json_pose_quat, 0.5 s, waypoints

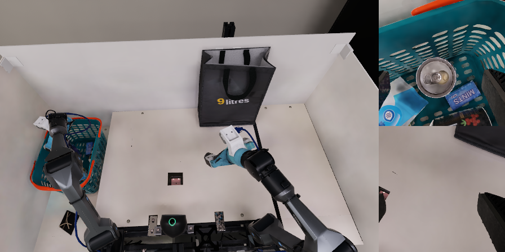R 264 -154 382, 57 27 -78, 42 -91 0, 95. L 452 595 200, 16 46 -88, 93 -36 -2, 94. Camera -87 -21 1114, 54 -2 -84, -5 -100 -1
{"right": {"position": [0.264, -0.154, 0.382], "rotation": [0.072, -0.920, -0.204, -0.325], "gripper": 0.095}, "left": {"position": [0.452, 0.595, 0.200], "rotation": [0.149, -0.799, -0.547, -0.199], "gripper": 0.094}}

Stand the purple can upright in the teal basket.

{"right": {"rotation": [0.072, -0.921, -0.204, -0.325]}, "left": {"position": [0.408, 0.564, 0.319], "rotation": [0.154, -0.799, -0.542, -0.210], "gripper": 0.095}}
